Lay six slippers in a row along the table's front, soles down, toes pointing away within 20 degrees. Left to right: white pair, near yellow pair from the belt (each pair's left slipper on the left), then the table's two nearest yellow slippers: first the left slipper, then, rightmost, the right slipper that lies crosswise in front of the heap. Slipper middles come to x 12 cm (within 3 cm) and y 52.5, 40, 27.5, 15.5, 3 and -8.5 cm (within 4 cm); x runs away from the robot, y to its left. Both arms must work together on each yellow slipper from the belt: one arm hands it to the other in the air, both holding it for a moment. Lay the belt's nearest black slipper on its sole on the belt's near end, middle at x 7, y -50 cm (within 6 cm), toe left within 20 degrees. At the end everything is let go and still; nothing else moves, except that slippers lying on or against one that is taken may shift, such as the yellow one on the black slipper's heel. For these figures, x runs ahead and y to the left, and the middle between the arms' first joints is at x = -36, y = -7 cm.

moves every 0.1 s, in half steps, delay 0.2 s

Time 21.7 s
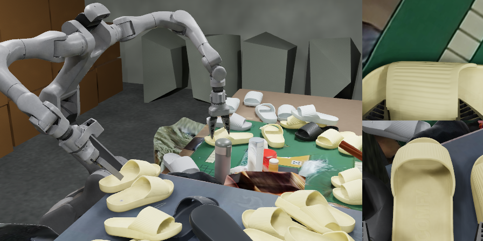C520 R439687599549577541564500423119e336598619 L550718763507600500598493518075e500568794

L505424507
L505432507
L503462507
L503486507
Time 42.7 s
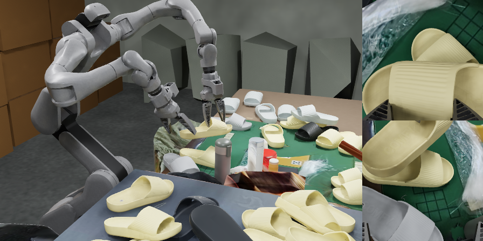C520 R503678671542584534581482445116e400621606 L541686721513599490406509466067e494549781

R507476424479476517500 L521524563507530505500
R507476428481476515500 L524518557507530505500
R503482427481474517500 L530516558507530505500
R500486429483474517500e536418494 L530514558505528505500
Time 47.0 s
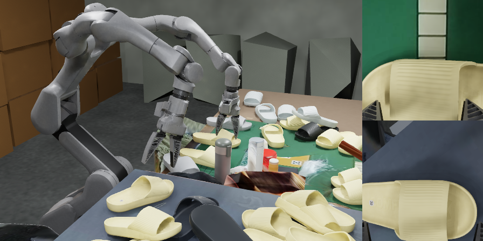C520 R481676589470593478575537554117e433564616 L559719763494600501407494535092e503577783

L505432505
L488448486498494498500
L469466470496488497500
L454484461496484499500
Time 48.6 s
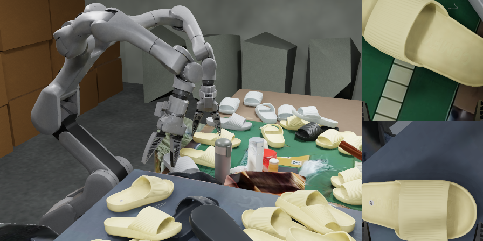C520 R481676589470593478575537554117e433564616 L530706733499599487400499501119e499564795

L440516469500482502500
L443512466500484502500
L446510462502484500500
L444508460502484500500
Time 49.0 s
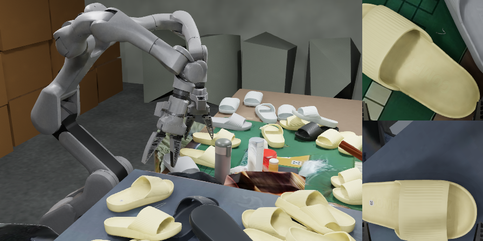C520 R481676589470593478575537554117e433564616 L522707725500599485401498490119e500568796

L444508460500486500500
L447506454498486500500
L449504453498484500500
L450504451500484500500
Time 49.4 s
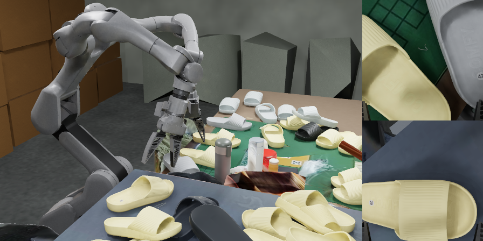C520 R481676589470593478575537554117e433564616 L510708715502599484403499476119e501571790

L450504451500486500500
L467502468500492500500e505518481
L472502475500494498500e504518487
L467508480500492500500
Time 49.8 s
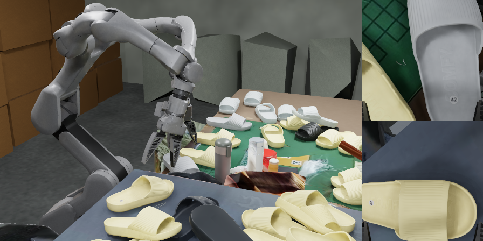C520 R481676589470593478575537554117e433564616 L502708705505599484406499465119e503573784

L468506476500492500500
L478502484
L482502485500496500500
L484502487e498486475
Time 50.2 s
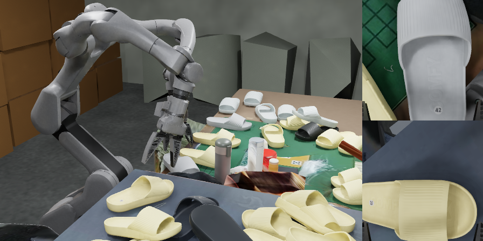C520 R481676589470593478575537554117e433564616 L497709701507599484408500460119e503576780

L484502489500496500500e497482473
L490498490
L493500493
L490504496
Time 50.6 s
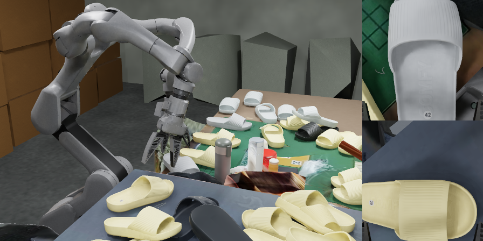C520 R481676589470593478575537554117e433564616 L495710698507598484410499457119e503575777

L490504496502498500500e496486477
L494504499e496480479
L499500496
L498504498500498500500
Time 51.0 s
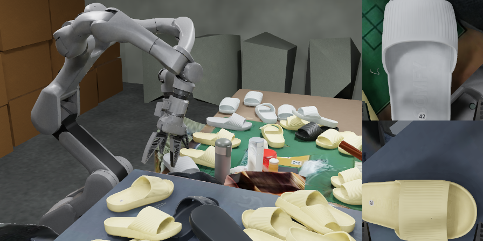C520 R481676589470593478575537554117e433564616 L493710697507599484410499456119e502574774

L496504501
L497504504e497492491
L497504506e497492491
hold
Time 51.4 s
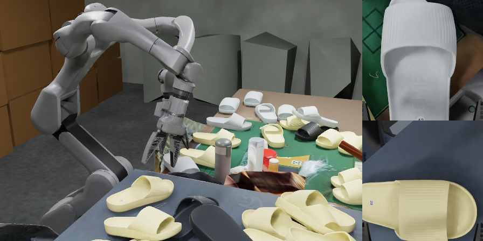C520 R481676589470593478575537554117e433564616 L493710696507598484410499456119e502572772

hold
L497500504
L497500504
hold
L497502504
L497502504
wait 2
L498526498
L501550494
L503556492
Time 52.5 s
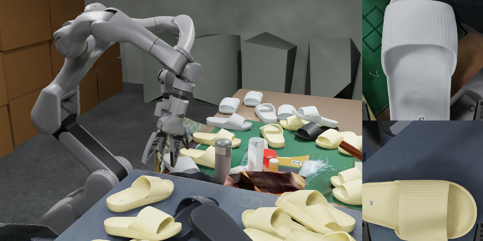C520 R481676589470593478575537554117e433564616 L493711696507598484410500455119e502571771

L501550492
L501540494
L501532496
L503524496
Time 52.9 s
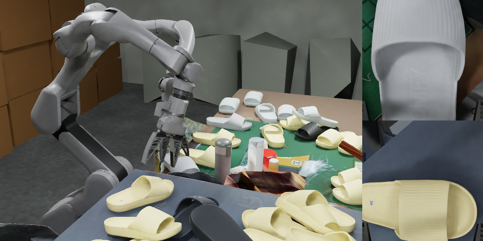C520 R481676589470593478575537554117e433564616 L494721695507599484410499456119e502578767

L503520496
L503516496
L502512498
L502508498500500500494
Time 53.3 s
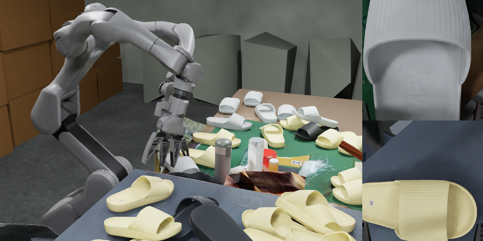C520 R481676589470593478575537554117e433564616 L494725694507599484410499456119e502581766

L502504498500500500494
L502502500500500498488
L500500500500500498488
L500500500500500500488
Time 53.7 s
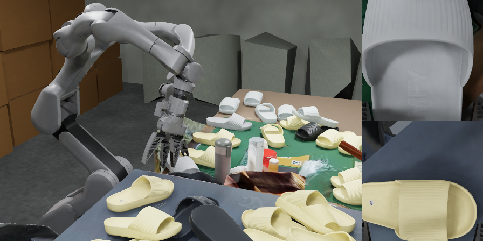C520 R481676589470593478575537554117e433564616 L494726694507599484411499455110e502582765

L500502500500500500488
L500502500500500500488
L500502502500500500488
L500500500500500500488
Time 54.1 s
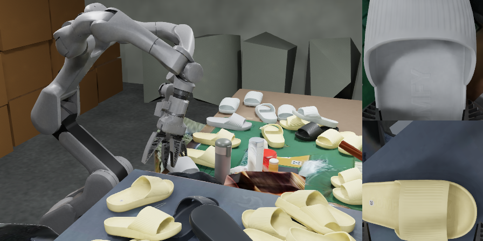C520 R481676589470593478575537554117e433564616 L494726694507599484411500455094e502582765

L502500500500500500494
L502500500500500500494
L493494517500500500494
L484488534500500500504
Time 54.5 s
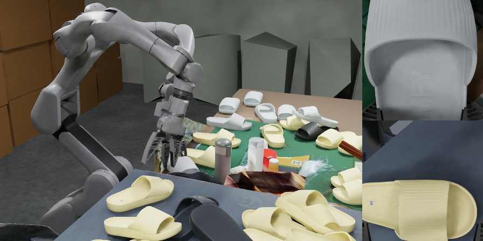C520 R481676589470593478575537554117e433564616 L494726694507599484411499455091e502582766

L485468538
L490450533
L496434522e497444530
L502426513e492436523
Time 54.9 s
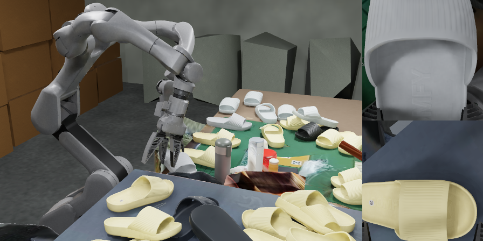C520 R481676589470593478575537554117e433564616 L490722700506599485410499456091e503579771

L512430502
L514438500
L510464502
L506486501
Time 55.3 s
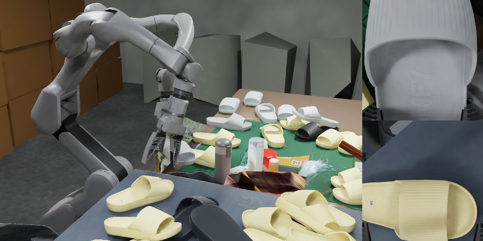C520 R481676589470593478575537554117e433564616 L490710702506599484411499455091e502569775

hold
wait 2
L517490521500496500500
L532482540498492500500
L542486552496488501500
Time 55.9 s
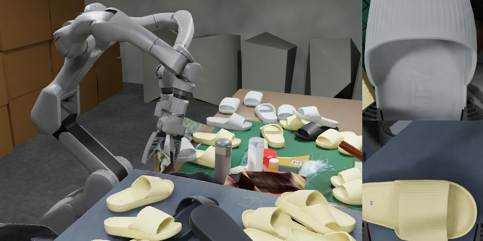C520 R481676589470593478575537554117e433564616 L491706703507599484411499455091e501567778

L545490555494486501500
L545492557496486501500
L543492558496486501500
L545492557496486501500
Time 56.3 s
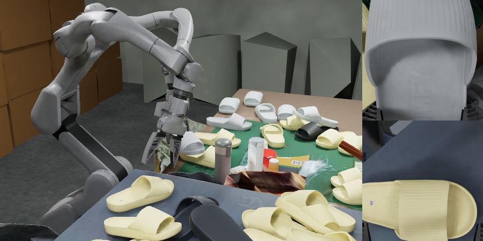C520 R481676589470593478575537554117e433564616 L499704713508598482415497447091e500565791

L543494558496486501500
L545494559498486502500
L542494560498486502500
L544496561498486500500e472516564
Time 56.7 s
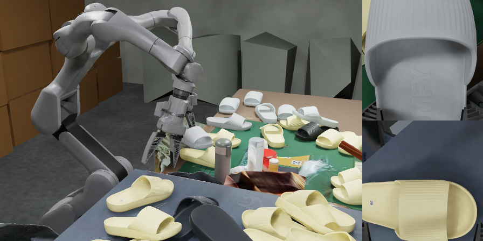C520 R481676589470593478575537554117e433564616 L506703723508598481420495441091e497565803

L544496561498486502500e471520562
L542498562500486502500
L540500564500486502500
R495524493 L540498562500486500500
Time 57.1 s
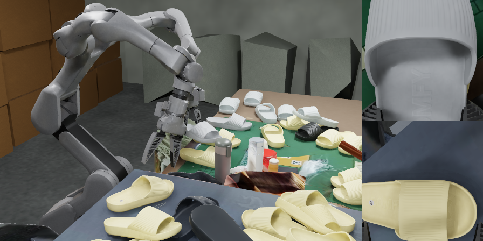C520 R481676589470593478575537554117e433564616 L515702736509598480426493433091e491568817

R488548486 L540498564500486500500
R480556486 L540498564500486500500
R479550490 L539500566500486500500
R483540493502500502494e494530487 L537500565500486500500
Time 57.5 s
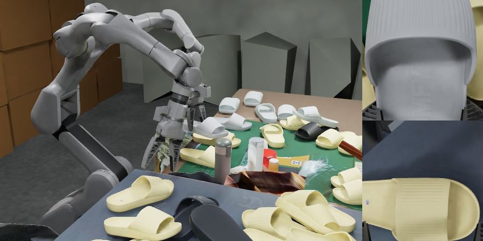C520 R480679588471593477575537554117e433565615 L521702747510598481432493427091e486569824

R485534493502500502494e494530487 L537500567502486502500
R487528494500502502488 L535500567502486500500
R492520497500500500488 L537500567502486500500
R496516499500500500489 L533502567502486500500
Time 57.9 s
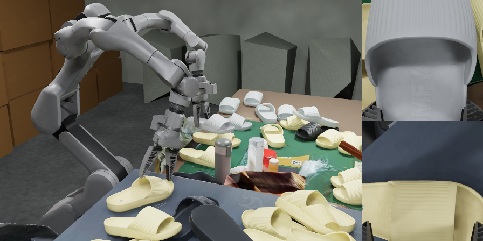C520 R477687586470593478575537555111e432570613 L528701760511598482439492421091e481571830

R494514501500500500495 L535502567504486501500
R496510501500500500488 L533504567504488501500
R496506499500500502488e497512495 L533504567504488499500
R498502498500500500488e497512495 L533504567502486498500
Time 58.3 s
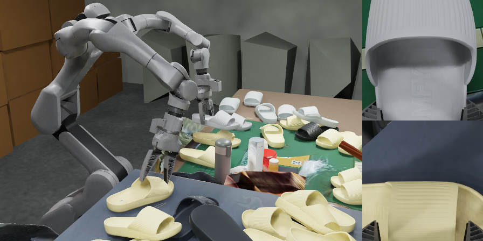C520 R477690585470593477575537554096e431571613 L535702773512598485447493415091e478572833

R496504499502500500488 L533506567502486498500
R498502502502500500488 L531508568504486499500
R500502502500500502488 L531512566504486499500
R499504504500500502488 L527522564504488499500
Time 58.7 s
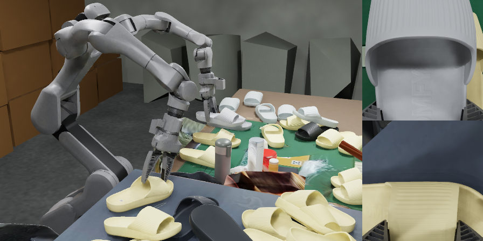C520 R476690585470593478575537554073e431572612 L542703787514598489456496410091e476573835

R499502506502500500494 L526532561506488499500
R499502504502500500494 L517550540504492499500
R499502504500500500494 L509566520
R499478506500498500504 L501566508
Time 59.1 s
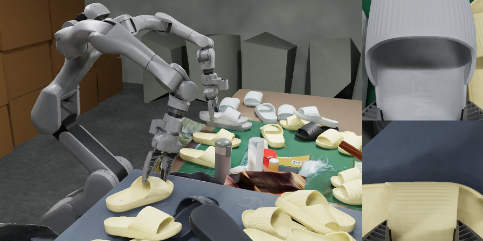C520 R476691584470593477575538554071e431572612 L548708799516599493464499407091e477574834

R501454504 L499560504
R500438500 L499544504
R500440500 L501530504
R500450500 L503520505e515494484
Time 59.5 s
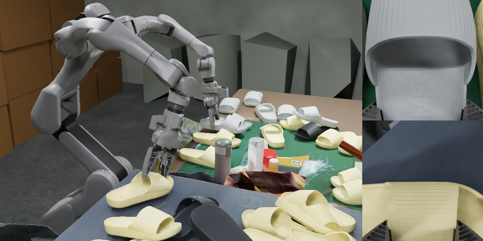C520 R476685585470593477575538554071e430570612 L548719800516599493464499407091e481577831

R500466502 L501514504e513490486
R498472502 L517498495
R498474502 L516500493
R498476502 L502506498
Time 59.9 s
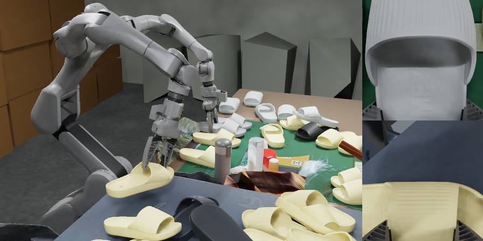C520 R477677585470593477575537554071e428565612 L547723801515599494464500407091e483577829

R498480500 L500508500
R498484500e505484509 L500506500
R498486502e506484509 L500506500
R506486503 L502506500e510488488
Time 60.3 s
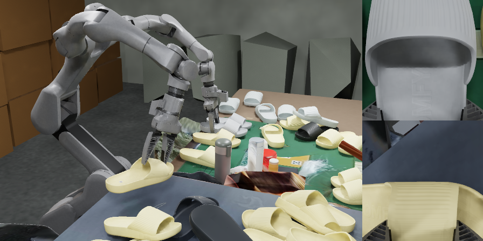C520 R477673585470593477575537554071e427564613 L548724801516599494464500407090e484577828

R504492503 L502508502e513488484
R500496502 L517498495
L511500494498500498522
L502506500500500500522
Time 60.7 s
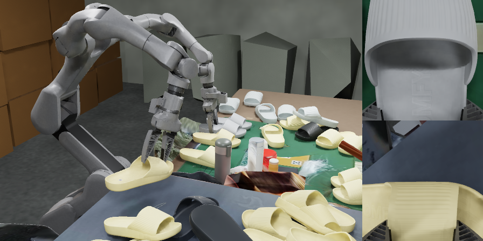C520 R476671585470593477575537554071e428562613 L547726801515599494464500407090e485576826

L502506502500500500513
hold
hold
hold
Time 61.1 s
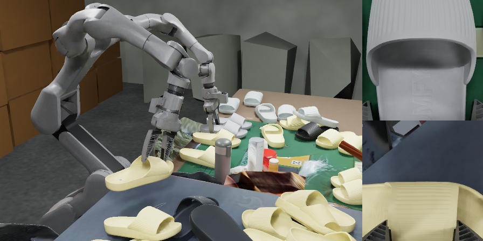C520 R476671585470593477575537554071e427561614 L548726801515599494464500407110e486576826

hold
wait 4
R508498524501512496500 L498478502
R514494547499524492500 L496454501
R521496556496530489500 L494436501
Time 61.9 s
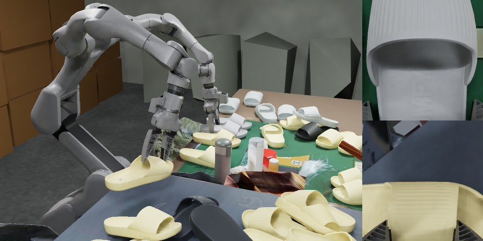C520 R476671586470593478576537554071e427561614 L548725801516599493464499407110e485576826

R524500559496532489500 L496430501
R524504561498532489500 L486436485502504500500
R525506563500532488500 L477442468504510503500
R527506564500532488500 L470452452503512505510e499466492
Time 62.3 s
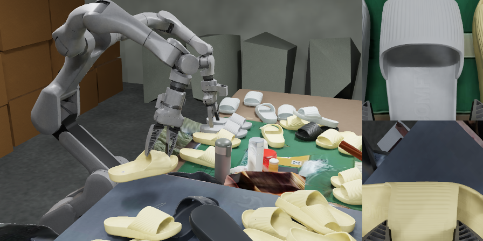C520 R479671596472594483586533539071e427557615 L547716801516599494464500407110e481572830

R527506564500532490500 L468456450506514503510e505462483
R527506564502530490500 L477454445506516501506
R527506564502530490500 L476456443504516503500
R526506561504532490500 L466464449506516503500
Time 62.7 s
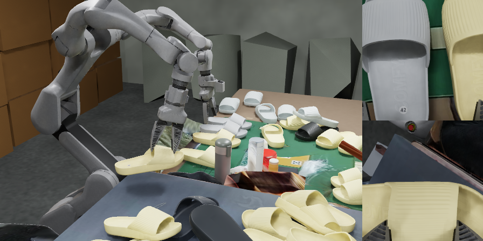C520 R484672612476596491595526515071e428553618 L540706792512599496457502410119e480566830

R524506561504532490500e502504500 L467464447506516503500
R524506561504532490500e504506499 L465464445504516503500
R521510563505534493500 L467466447504516501500
R522510561507534495500 L465468447504516501500
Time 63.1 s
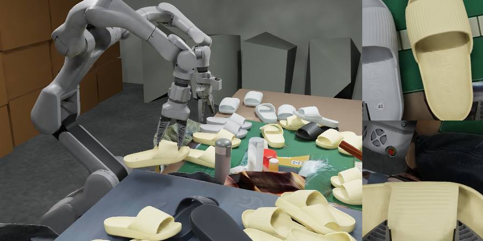C520 R489673625481598498598519495071e429552619 L534699782510599498448503415119e481561826

R520512560507532495500 L467466445502516500500
R520512560507532495500 L469466444502516498500
R520510562507534495500 L469468444502516498500
R518510562509534497500 L467470443500516498500
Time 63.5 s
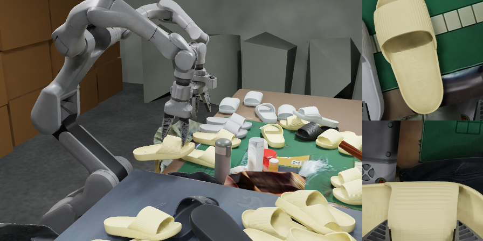C520 R494674639486599508595516473071e431553620 L527693771509600499439505421119e482556822

R518512562508534499500 L467470445500516498500
R518512560508534499500 L467470445500516498500
R518510558510534500500e513532494 L467470443501516496500
R516510560510534502500e514536492 L465470443501516496500
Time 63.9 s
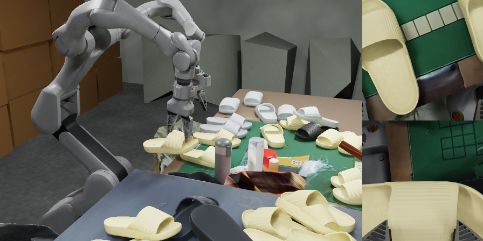C520 R498675653492598518586516452071e433555621 L520687760509600499431505428119e483551817

R514512557511536504500 L465472445501516496500
R514512557511536504500 L465472445501516494500e503478472
R516510558511534506500 L465472445501516494500
R515508555511534506500 L463478447499516496500
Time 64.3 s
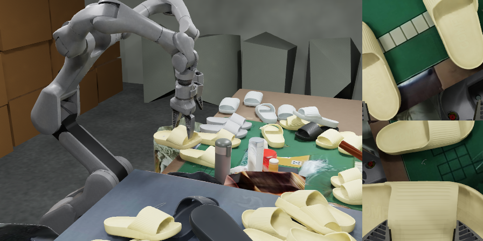C520 R503676667497596528572521434071e436560620 L513682749512599498424507436119e484545811

R515510553509532506500 L463478447499516494500
R509508540507524507500e512530500 L463478447499516494500
R507506530505518507500e510528500 L463478447499516494500
R501510518505514505500 L463478447499516492500e487458447
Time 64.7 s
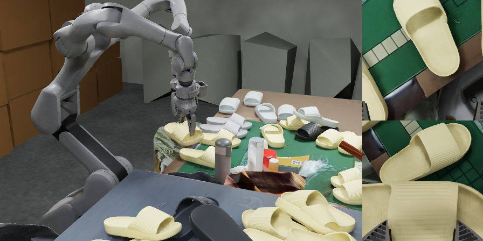C520 R507676679502593536554529421071e439564621 L506677738515599495418510444119e484541805

R498508512503510505500 L464480449499514492500e484456442
R499504506502506502500 L479486468499510494500
R499504504 L481490470499508494500
R499502506500502502500 L479490468499510494500
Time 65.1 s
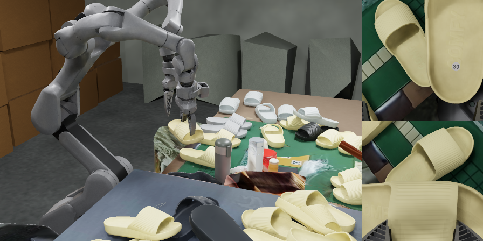C520 R508677683503592539546533418071e440567621 L499673728519598493413514452119e482534795

R499502506 L479492470501510494500e485474461
R497504504500502502500 L485496483501506496500e482474466
R496504501 L489494484
R496504499 L490496486500504498500
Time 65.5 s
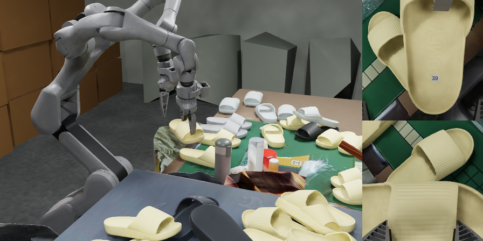C520 R509677684503592539545533417071e441567622 L496672722522597491411516457119e481531790

R496504499 L491496484499506496500
R496504499 L492498488
R496502499 L495500491e485484479
R494502499 L495502491e484484475
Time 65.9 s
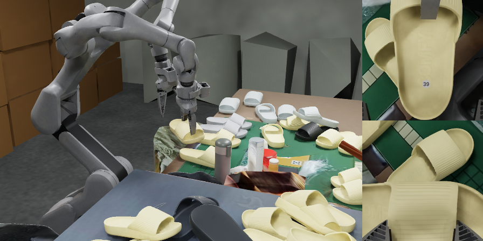C520 R509677684503592539544534417071e441567622 L494671719524597490411518459119e479529786

R494502499 L497500491500502498500
R496502499 L497502493
R496502499 L499506494500502498500
R496502499 L499504494
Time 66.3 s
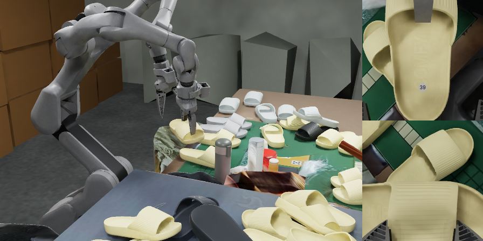C520 R509677684503592539544534417071e441567622 L493672717525596490410519460119e478527782

R496502499
R496502499
R496502499
hold
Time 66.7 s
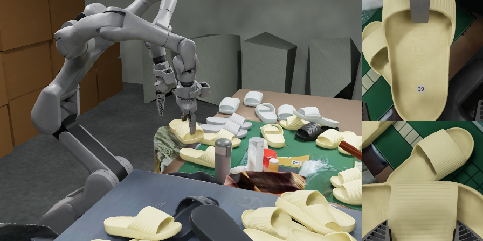C520 R508677684503592539544534417071e441567622 L493673717525596490410519461119e478527781

hold
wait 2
L506524499
L511544496
L506538501
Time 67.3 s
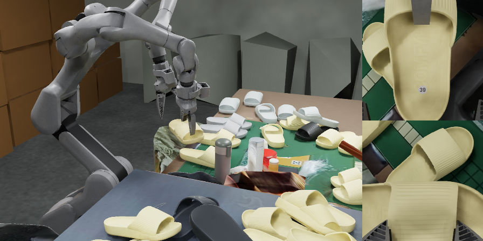C520 R508677684503592539544534417071e441567622 L494673716526596489410520461119e478528781

L504534501
L508534499500498500500
L508530499
L506524499500498500494e503506480
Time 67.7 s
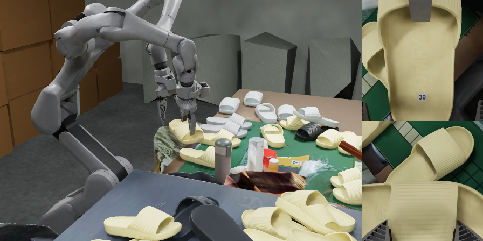C520 R508677684503592539544534417071e441567622 L495680715526596489410520461119e482532777

L506522501500500500494e501504480
L504518499500500500490
L502510500500500502494
L502510502
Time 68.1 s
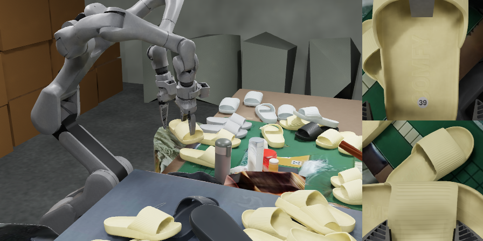C520 R508677684503592539544534417071e441567622 L496685715526596489410520460111e484534774

L502510502
L501512504
L502512502
L502512500e498502486
